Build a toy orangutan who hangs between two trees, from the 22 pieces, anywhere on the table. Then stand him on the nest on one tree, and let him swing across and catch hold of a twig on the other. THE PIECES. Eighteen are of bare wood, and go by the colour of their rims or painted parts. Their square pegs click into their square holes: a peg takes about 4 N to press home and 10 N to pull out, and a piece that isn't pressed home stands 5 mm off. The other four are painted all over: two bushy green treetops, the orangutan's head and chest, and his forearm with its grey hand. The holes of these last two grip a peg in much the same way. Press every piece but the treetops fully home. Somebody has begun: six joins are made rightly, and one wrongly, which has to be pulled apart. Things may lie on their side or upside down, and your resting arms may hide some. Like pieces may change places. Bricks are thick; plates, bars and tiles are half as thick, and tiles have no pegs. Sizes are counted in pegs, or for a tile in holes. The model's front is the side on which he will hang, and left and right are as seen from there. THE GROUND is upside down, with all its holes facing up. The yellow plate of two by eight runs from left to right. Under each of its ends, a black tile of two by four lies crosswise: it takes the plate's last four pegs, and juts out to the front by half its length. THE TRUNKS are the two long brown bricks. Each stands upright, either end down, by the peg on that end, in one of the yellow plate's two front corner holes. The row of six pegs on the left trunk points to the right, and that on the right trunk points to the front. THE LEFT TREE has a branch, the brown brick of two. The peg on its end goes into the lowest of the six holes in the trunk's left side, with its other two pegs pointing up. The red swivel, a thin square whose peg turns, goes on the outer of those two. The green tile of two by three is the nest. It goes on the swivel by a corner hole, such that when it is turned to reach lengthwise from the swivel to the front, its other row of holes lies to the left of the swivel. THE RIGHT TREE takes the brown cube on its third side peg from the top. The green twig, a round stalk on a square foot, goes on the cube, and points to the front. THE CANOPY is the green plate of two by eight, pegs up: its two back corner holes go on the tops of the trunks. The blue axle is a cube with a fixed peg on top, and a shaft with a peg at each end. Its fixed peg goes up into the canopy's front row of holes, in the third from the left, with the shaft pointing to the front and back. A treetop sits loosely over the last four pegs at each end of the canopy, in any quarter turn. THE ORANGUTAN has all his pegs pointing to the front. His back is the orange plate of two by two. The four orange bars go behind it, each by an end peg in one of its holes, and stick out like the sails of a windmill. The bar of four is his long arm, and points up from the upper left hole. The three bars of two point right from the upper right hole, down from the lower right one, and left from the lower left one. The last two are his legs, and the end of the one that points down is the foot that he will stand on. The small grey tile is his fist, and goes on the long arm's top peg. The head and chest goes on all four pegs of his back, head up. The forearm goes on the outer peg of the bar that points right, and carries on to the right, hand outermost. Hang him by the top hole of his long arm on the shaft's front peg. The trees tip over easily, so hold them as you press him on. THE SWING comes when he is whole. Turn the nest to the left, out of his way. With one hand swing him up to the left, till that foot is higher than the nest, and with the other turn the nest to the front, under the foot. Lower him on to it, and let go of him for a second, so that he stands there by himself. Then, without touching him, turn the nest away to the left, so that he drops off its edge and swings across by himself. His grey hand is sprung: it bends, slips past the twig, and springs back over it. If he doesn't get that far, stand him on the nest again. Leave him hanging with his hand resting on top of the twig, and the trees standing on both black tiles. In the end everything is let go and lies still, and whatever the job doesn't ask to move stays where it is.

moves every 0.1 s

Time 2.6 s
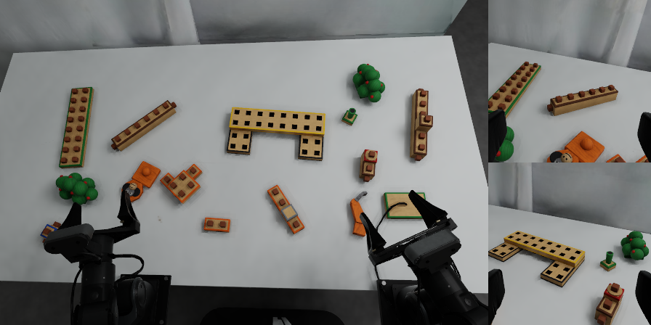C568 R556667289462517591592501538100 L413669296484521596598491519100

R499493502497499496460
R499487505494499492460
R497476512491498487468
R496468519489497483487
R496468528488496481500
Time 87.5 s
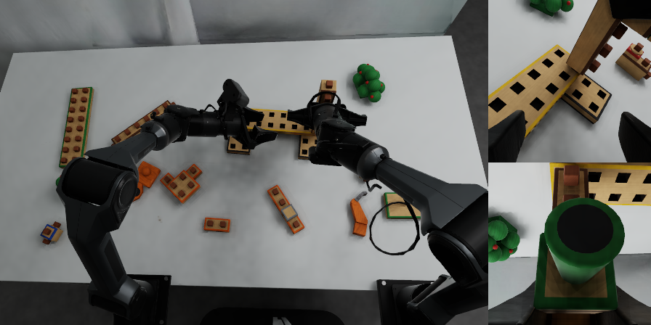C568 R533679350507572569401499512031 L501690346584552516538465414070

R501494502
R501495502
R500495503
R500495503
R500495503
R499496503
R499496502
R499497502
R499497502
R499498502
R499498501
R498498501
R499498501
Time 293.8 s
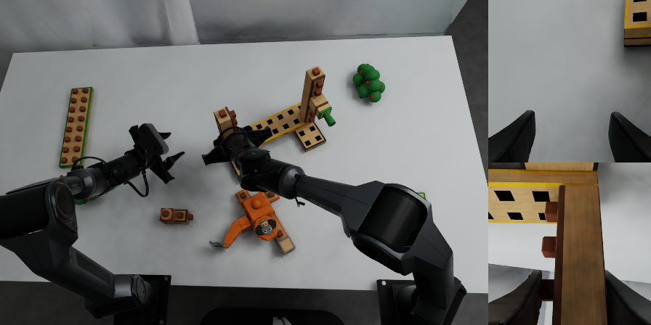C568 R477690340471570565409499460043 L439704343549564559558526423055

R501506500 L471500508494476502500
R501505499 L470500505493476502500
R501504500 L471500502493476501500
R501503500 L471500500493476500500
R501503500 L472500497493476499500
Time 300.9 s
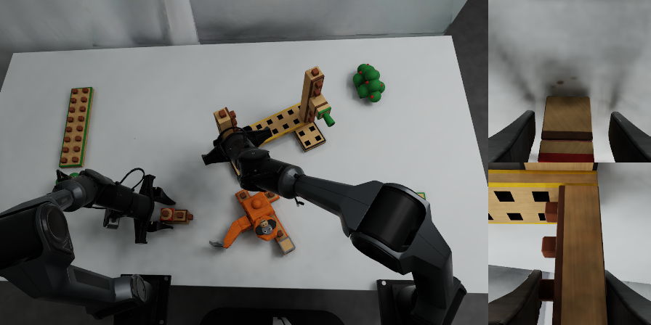C568 R477690340471570565409499460043 L438714297551586498503500600055

L503507497
L502504497
L501503497
L501503497
L501503497
L500503497
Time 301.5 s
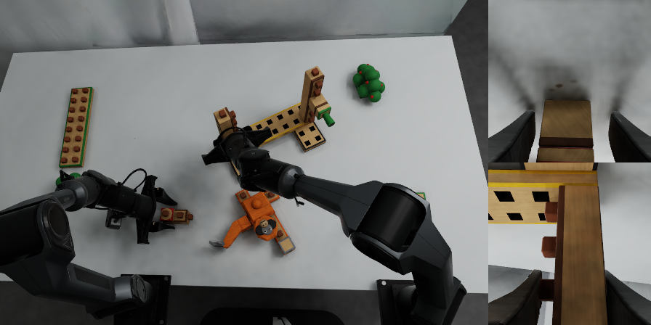C568 R477690340471570565409499460043 L438715297550586498503500600055

L500502497
L500501498
hold
hold
hold
L500500500500499500460
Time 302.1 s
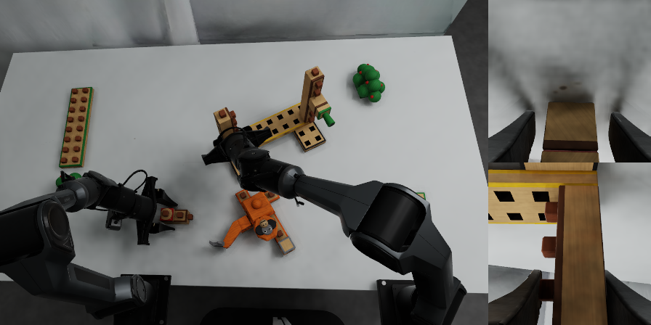C568 R477690340471570565409499460043 L438715296550586498504500600048

L500500500500499500460
L500500500500499500460
L500500500501500500470
L500500500501500500470
L500500500500500500470
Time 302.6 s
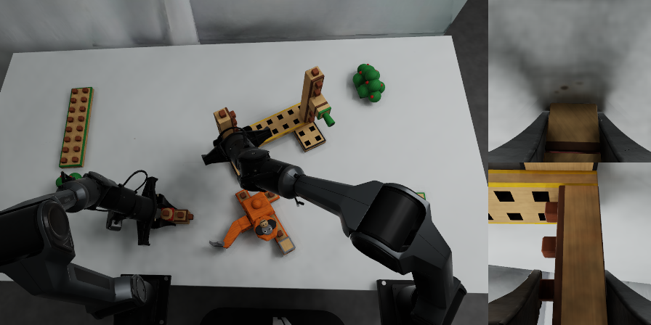C568 R477690340471570565409499460043 L439715296550586498503500600031

hold
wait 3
L500486504500498501490
L501473508500497501490
L505470521500492502490
L509474531500488502490
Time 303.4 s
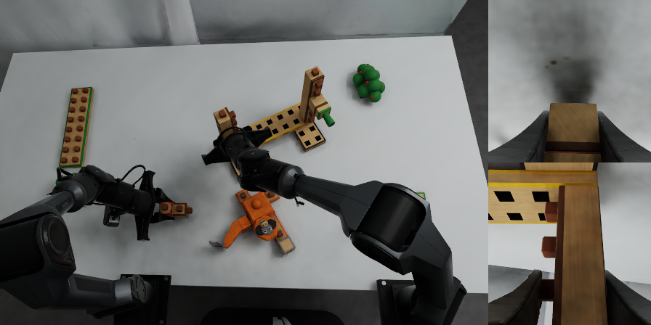C568 R477690340471570565409499460043 L439709300548587501497500600031

L510480534500486502490
L513484536501485501490
L516486540501484500490
L516487540502484500490
L520488539502483498490
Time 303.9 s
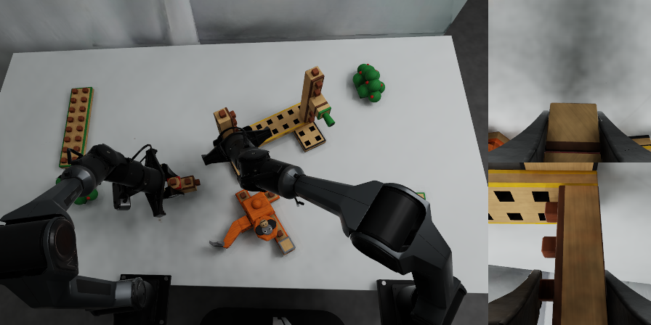C568 R477690340471570565409499460043 L445704314545588511478499597031

L522489536501484498490
L522490534501486497490
L517491528501488498490
L516493522501491498490
L515494518500494498490
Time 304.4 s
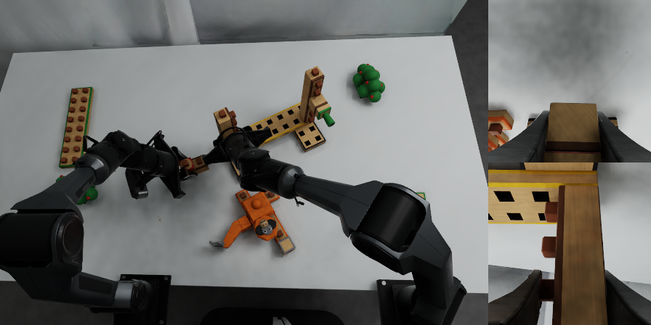C568 R477690340471570565409499460043 L452701324545587519462499593031

L514495515500496498490
L512496514501497498490
L511496512501497499490
L510496511501497499490
L509496511501497499490
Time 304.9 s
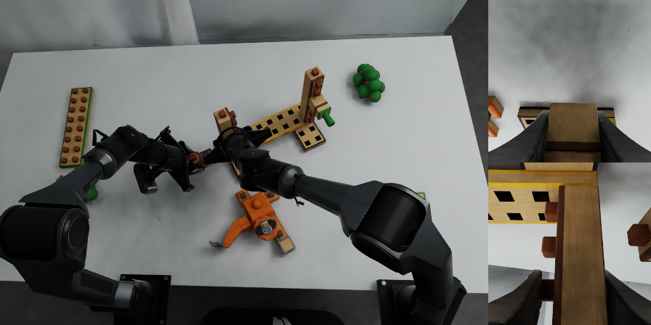C568 R477690340471570565409499460043 L457701327545587520459500591031

L508496511
L508496510
L506496508
L504497506
L502497506
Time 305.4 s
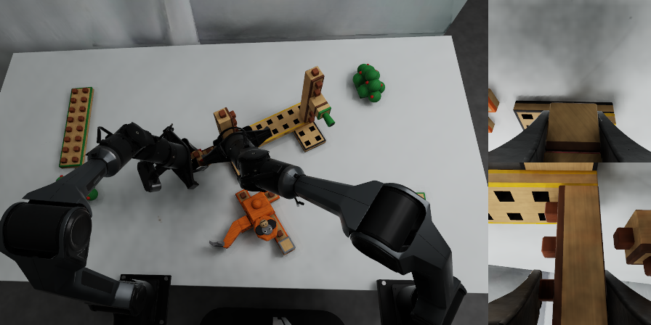C568 R477690340471570565409499460043 L459700328545587521458500591031

L502497506
L501497505
L501497505
L501498504
L501499502
hold
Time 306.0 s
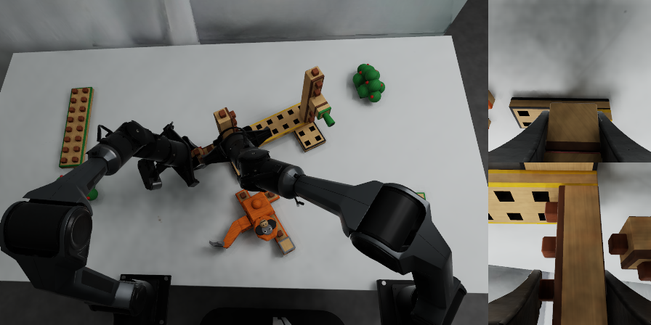C568 R477690340471570565409499460043 L459700329545587521458500591031

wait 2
L502507502499499503490
L504513503498499506490
L504516504497499507490
L501512503498500506490
L500510503499500505490
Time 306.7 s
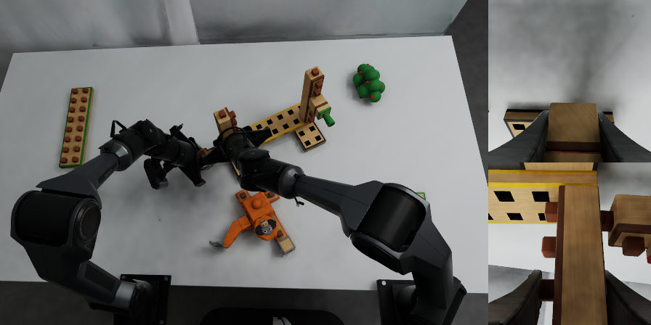C568 R477690340471570565409499460043 L461704330539590519457500590031

L500508503499500504490
L501508503499500504490
L502508503499500504490
L502509502499500505490
L503509503499500505490
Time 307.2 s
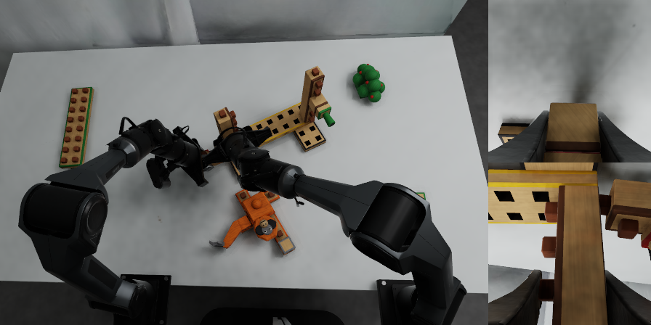C568 R477690340471570565409500460043 L461708330534593516457500590031

L503506503499500503490
L504504503
L504501502
L504499503
L503498503
L504498503
L503498503
L503498502
L503498502
L503498502
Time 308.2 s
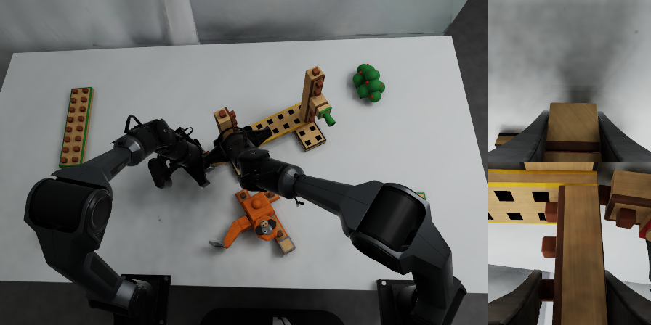C568 R477690340471570565409500460043 L461710330532594515457500590031

L503498502
L502498502
L501498501
R499500498
R499500498
L498498499
L495498498
L493497497
L494495497502500495490
L495494497504500491490
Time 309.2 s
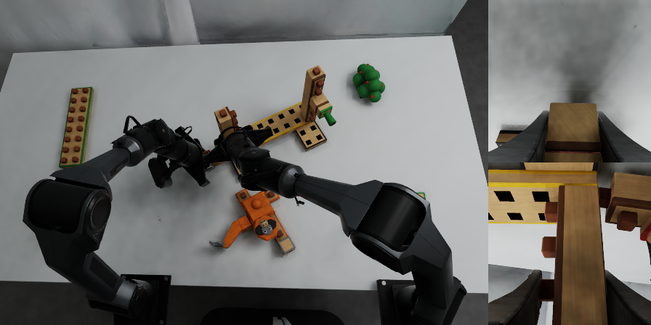C568 R478690341471570566408500460043 L461709331535592516458500591031

L495493498505500488490
L496493498505500487490
L495495498504500491490
L495497497502500495490
L495498496
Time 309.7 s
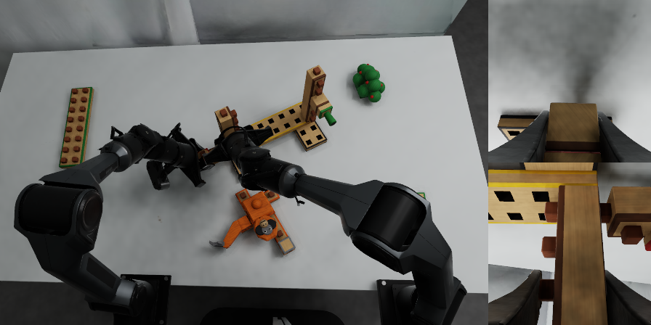C568 R478690341471570566408500460043 L461708332546586522458499591031

L495498496
L495499496
L494498496
L495499496
L496501495
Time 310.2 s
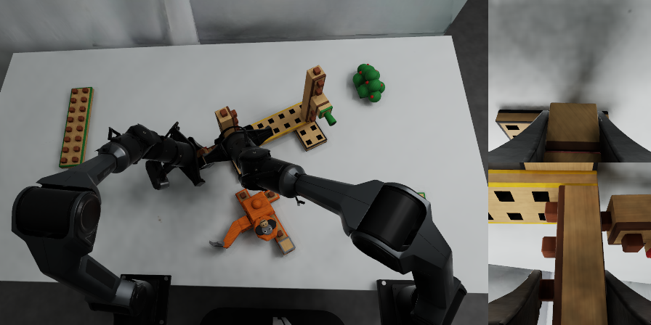C568 R478690341471570566408500460043 L461706332547585524457499590031

L497503494
L498504494
L499503496
L499502498
L499502499
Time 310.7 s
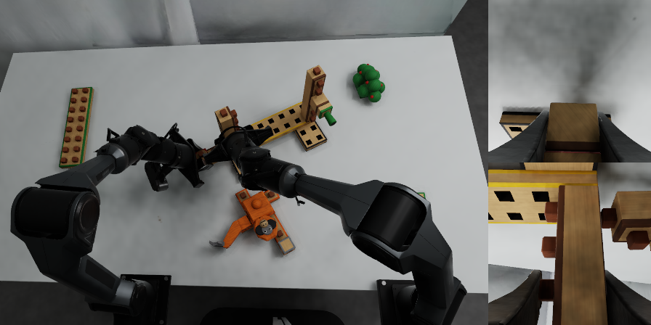C568 R478690341471570566408500460043 L461707331547585522457500590031

L499502499
hold
L502502499499501501490
L504503499498502500490
L504503500
L503502501
L503500503
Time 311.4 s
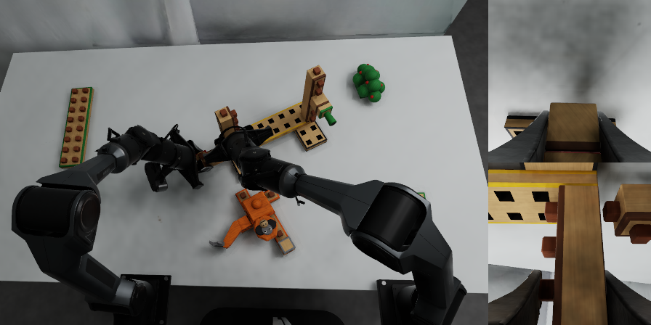C568 R478690341471570566408500460043 L461707330547586520459501591031

L502500503
L502500503
L502500503
L502500502
L502500501
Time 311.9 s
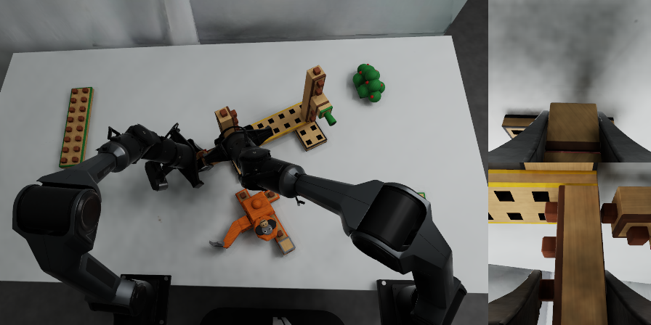C568 R478690341471570566408500460043 L461707331547586520459501591031

hold
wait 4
L500500501
L501500503
L502500503
L503500502
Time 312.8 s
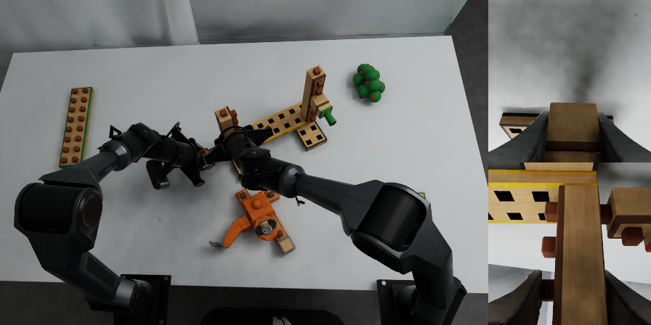C568 R478690341471570566408500460043 L461707332547586520459501591031

L503501501
L504500502
L504500503
L505500504
L506500504
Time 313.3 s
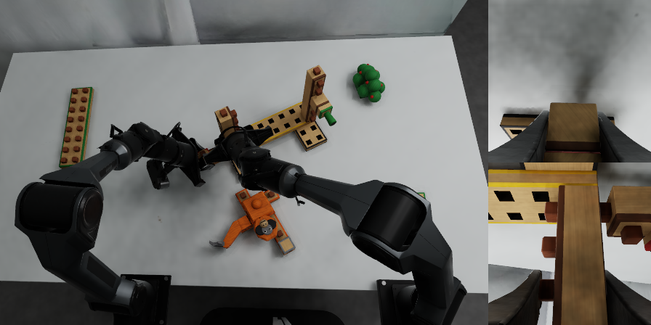C568 R478690341471570566408500460043 L462707331547586519459501591031

L506500505
L506500505
L506500504
L506500504
L506500504
L506500504
L506500504
L506500504
L506500504
L506500504
L506500504
L506500504
L506500504
L506500505
L505499503
L504498501
L505497500500500498490
L507497499
L507498498
L506499498499500498490
L504499501500499499490
L503498504501498499490
L503498505
L504497505502498499490
L504495506502498498490
L504497504501498498490
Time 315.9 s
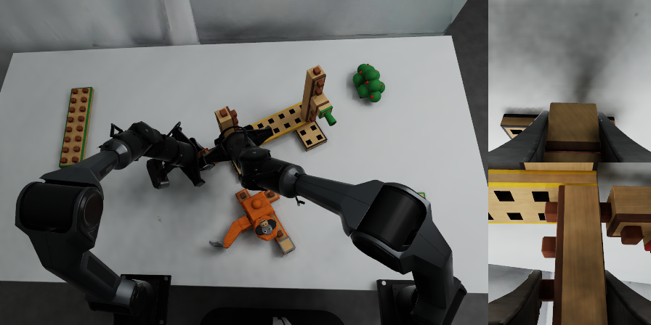C568 R478690341471570566408500460043 L462707331547586519460502591031

L504498501500499499490
L504498502
L502498502
L501498502
L501498502
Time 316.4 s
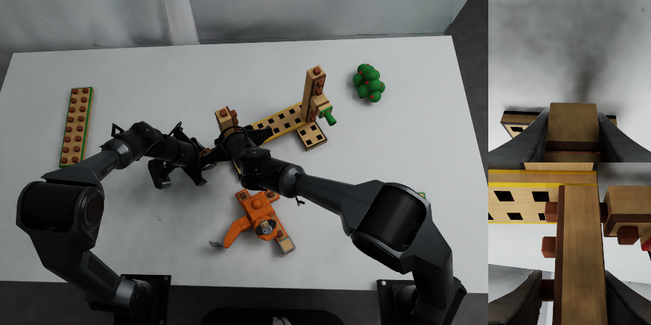C568 R478690341471570566408500460043 L463707332547586519459503591031

L501498502
L501498502
L501498502
L501499501
L501498501
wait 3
L504499502
L507500503
R487497493498497505490 L511496505500499498490
R473493485497494510490 L515493506501498496490
R471493484497494511490 L515492507501498496490
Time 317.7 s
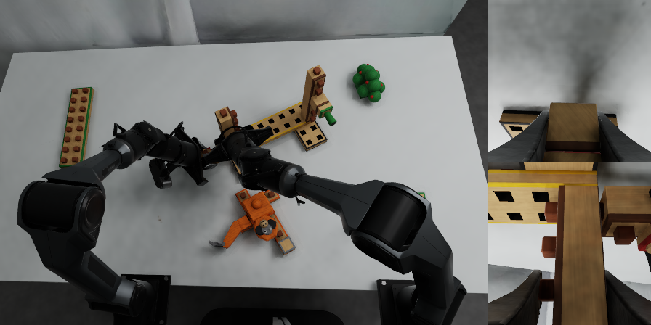C568 R478690341471570565408500460043 L463707332547586519459502591031

R472493485497494511490 L515493506501498496490
R472493485497494511490 L514493506501498496490
R472493485497494511490 L514493506501498496490
R472493485497494511490 L514493506501498496490
R472493485497494511490 L514493506501498496490
R472493485497494510490 L514493506501498496490
R472493485497494510490 L514493506501498496490
R472493485497494510490 L514493506501498496490
R472493485498494510490 L514493506500498496490
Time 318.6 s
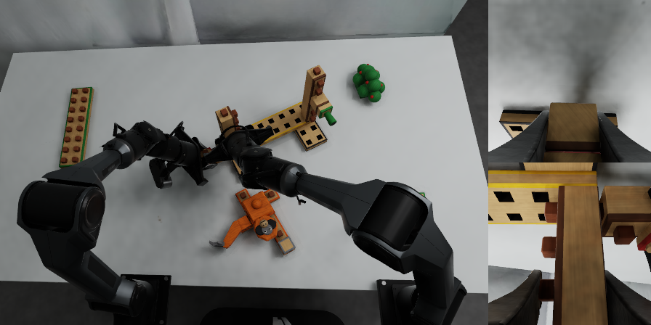C568 R478690341471570565408499460043 L463707332547586519459502591031

R472493485498494510490 L514493506500498496490
R472493484498495510490 L514493506500498496490
R472493485498495510490 L514493506501498496490
R472493485497494510490 L514493506500498496490
R500500500500500500490 L500500500500500500490
hold
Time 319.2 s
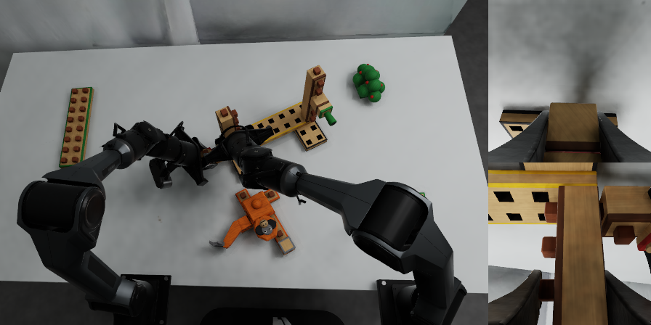C568 R478690341470570565409499460043 L463707332547586519459502591031

R497499498
R497500498
R497500498
R497500498
R497500498
R497500498
R497500498
R500500500 L500500500
R503501502500501500490 L498501500
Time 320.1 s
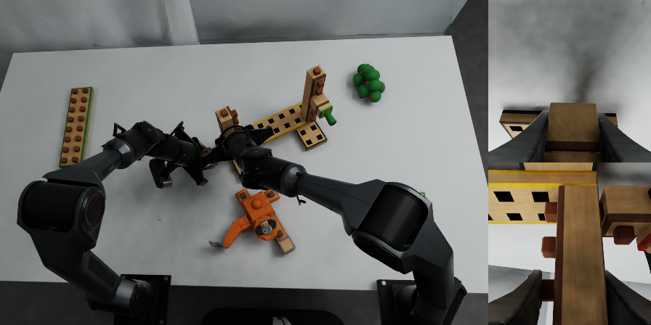C568 R478690341470570565409499460043 L463707332547586519459502591031

R505502504500501499490 L497502500499500501490
R505502504 L497502500
R505502503 L497502500
R504502503 L498502500
R505502504 L498502500
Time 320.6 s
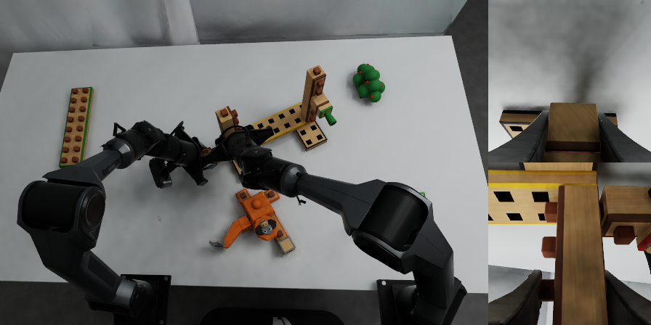C568 R478690341470570565408499460043 L463707332547586519459502591031

R505502503 L498502500
R504502503 L498502500
R504502503 L498502500
R504502503 L498502500
R504501503 L498501500
R504501503 L498501500
R504501503 L498502500
R503501502 L498501500
R502501501
R502501501
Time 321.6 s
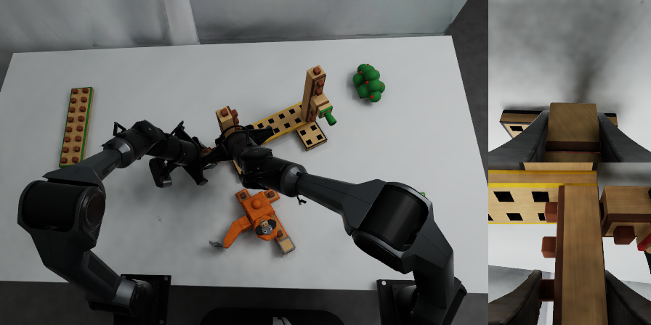C568 R478690341470570565409499460043 L463707332547586519460502591031

R502501501
R502501501
R502501501
R502501501
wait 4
L499501500
L499502499
R490498495499498503490 L507496504501498497490
R479496489498496508490 L515490508501496494490
R470493483497494511490 L522484511502494491490
R472493484497495511490 L520485510502494492490
R473493484497495510490 L518485510502495493490
R472493483497495511490 L517485509502496494490
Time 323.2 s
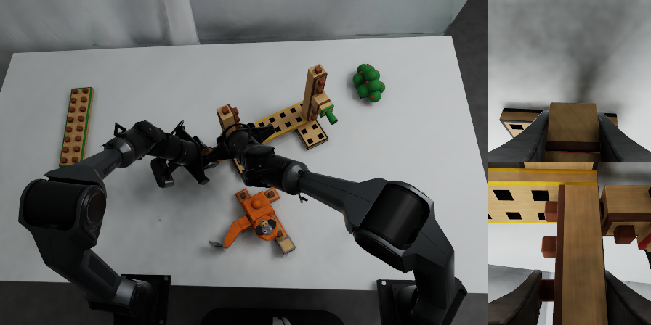C568 R479690342470570565409499459043 L464707332548585519458503591031

R471493482497495511490 L516485508502496494490
R471494482497496511490 L516485509502496494490
R471493482497496510490 L516485508502496494490
R471493482496496511490 L516485508502496494490
R471493482497496510490 L516485508502496494490
R471493482497496510490 L516485508502496494490
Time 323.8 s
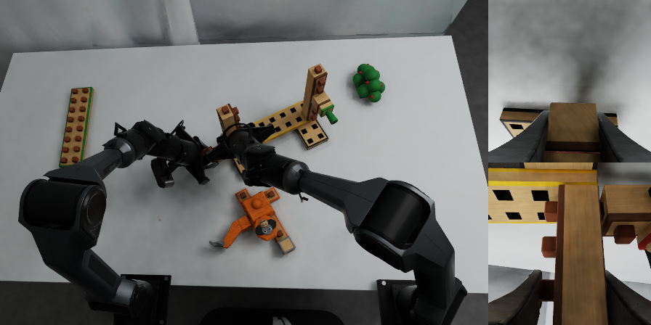C568 R479690342469570565409499458043 L464707333548585519458504591031

R471493482497496510490 L516485508502496494490
R471493482497496510490 L516485508502496494490
R471493482497496510490 L516485508502496494490
R471493482497496510490 L516485508502496494490
R500500500500500500490 L500500500500500500490
hold
R497499498 L502498501
R496500497 L503498501
R496500497 L503498501
R496499497 L502498501
R496499497 L502498501
R496500497 L502499501
R497500498 L501499501
R500500500 L499500500
R503501502500501499490 L497501500500500500490
R504501503 L496502499
R503502502 L498502499
R502501501 L498502499
R502501501 L498502499
R502501501 L498502499
R502501501 L498502499
R502501501 L498502499
R502501501 L498502499
R502501501 L498501499
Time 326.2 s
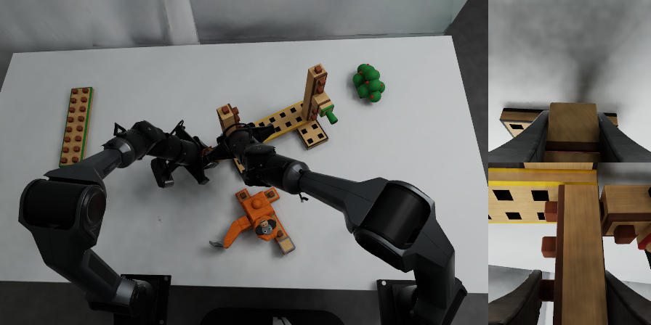C568 R479690342469570564409499458043 L464707333549585519458503591031

R502501501 L498501499
R502501501 L498501499
L498501499
L498501499
L498501499
L500501500499500502490
L501500501498501503490
R500511496498500499490 L506496504498499500490
R499522491495500499490 L512493506499498498490
R499521491495500498490 L512493505500498497490
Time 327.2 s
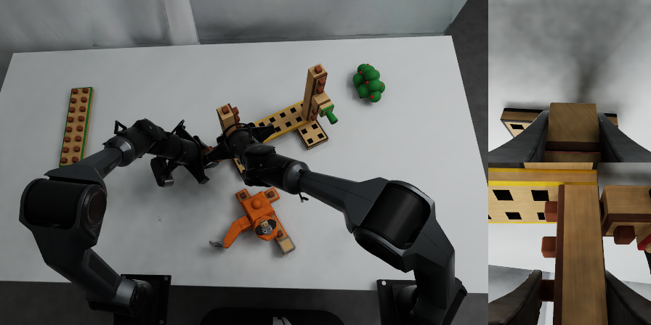C568 R479690342469570564409499458043 L464707333548586518459504591031

R499518492496500498490 L510494506500498497490
R499517493496500499490 L510494506500498498490
R500517494497501499490 L510494506501498498490
R500517494497501499490 L510494506500497498490
R500517494496501499490 L510494506500498498490
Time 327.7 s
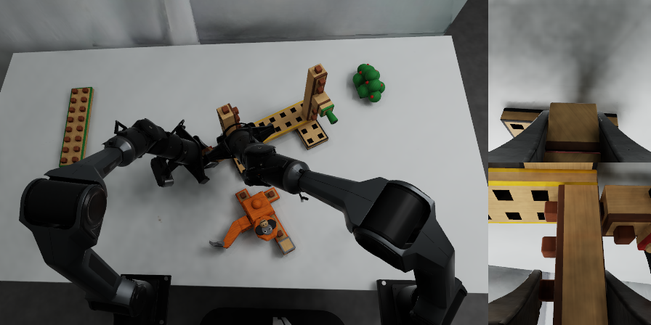C568 R479690342469570564409498458042 L464707333548586518458504591031

R500517494496501499490 L510494505500498497490
R500517494496500499490 L509494505500498497490
R500517494497500499490 L509494505501498498490
R500517494497501499490 L509494506501498498490
R499517493496501499490 L509494506501498498490
R500517493496501499490 L509494505500498498490
R500517494496501499490 L509494505500498498490
R500517494496501499490 L509494505500498498490
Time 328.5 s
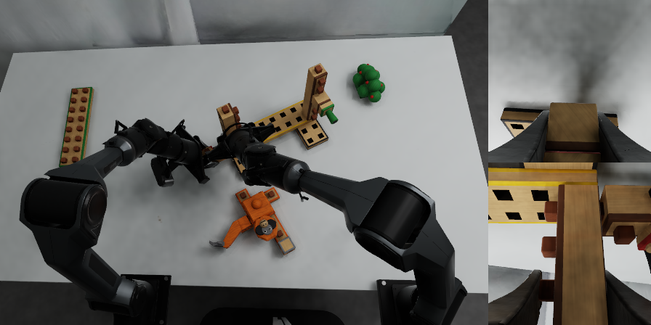C568 R479690342469570564409498458042 L464707333548586518458505591031

R500517494497500499490 L509494505501498498490
R500517493497501499490 L509494505501498498490
R500518493496501499490 L509494505
R500517493496501499490 L509494504
R500517493496501499490 L509494504
R500517494496501499490 L509494504
R500517494496500499490 L509494504
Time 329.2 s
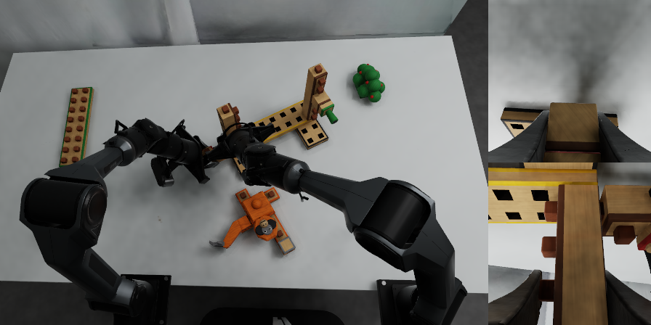C568 R479690342469570564409498458042 L464707333548586518458505591031

R495511493497499500490 L513491506502498497490
R490506492498498502490 L517488508503498496490
R490509491498498502490 L518487509503498496490
R490514488497498502490 L519486509504498496490
R490514488496498502490 L518486509505499496490
